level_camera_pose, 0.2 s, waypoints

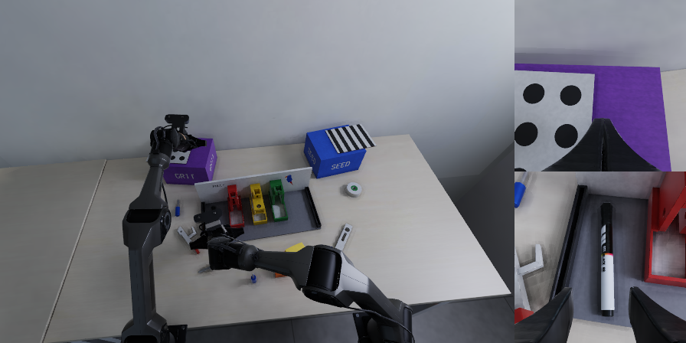R -160 790 371, -22 76 61, 95 4 30, 42. L -277 703 692, 6 77 64, 100 -1 -8, 0. Camera 874, -2 79 62, 100 3 0
R460698343478576561595504530042 L431676423506577564600499492000

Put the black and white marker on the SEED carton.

R461700343480576561596501530044 L431676423505576565600500492000
